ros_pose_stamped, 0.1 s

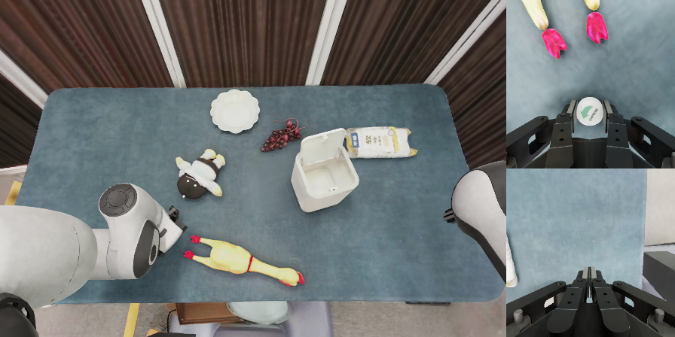R 372 -438 258, 0 1 -100, -100 3 0, 1. L 362 232 19, 0 0 -100, -81 58 0, 29. Camera 210 -27 872, 39 2 -92, 3 -100 -1
right_pose: {position: {x: 0.3722, y: -0.4378, z: 0.2584}, orientation: {x: -0.697, y: 0.717, z: 0.001, w: 0.003}}
right_gripper: {position: 0.0013}
left_pose: {position: {x: 0.3623, y: 0.2325, z: 0.0192}, orientation: {x: -0.458, y: 0.889, z: 0.002, w: 0.000}}
left_gripper: {position: 0.0291}

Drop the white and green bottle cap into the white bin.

right_pose: {position: {x: 0.3723, y: -0.4379, z: 0.2584}, orientation: {x: -0.697, y: 0.717, z: 0.001, w: 0.002}}
right_gripper: {position: 0.0002}
left_pose: {position: {x: 0.3655, y: 0.2230, z: 0.0448}, orientation: {x: -0.450, y: 0.893, z: 0.002, w: 0.001}}
left_gripper: {position: 0.0004}
